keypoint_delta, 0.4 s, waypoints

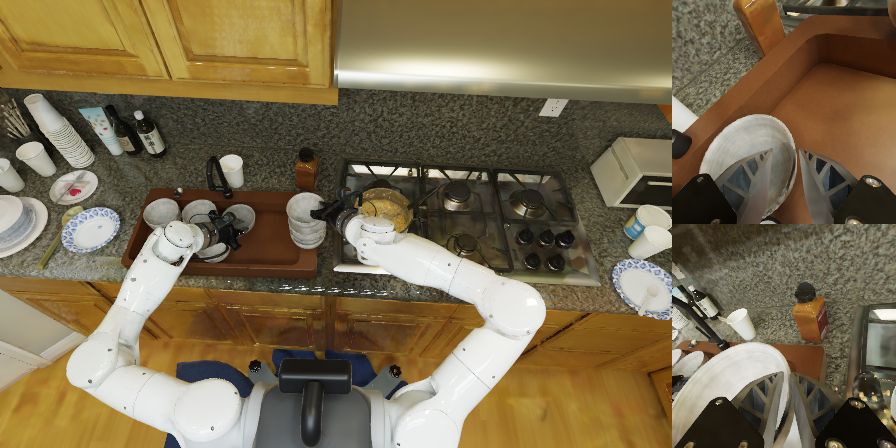R -22 865 664, -44 49 75, 89 33 30, 3. L -286 1026 691, 41 65 64, 63 31 -71, 23. Camera 1113, 2 83 56, 100 -2 0

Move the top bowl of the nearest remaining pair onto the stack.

R499536498502499502494496499 L505524505505502496500499503
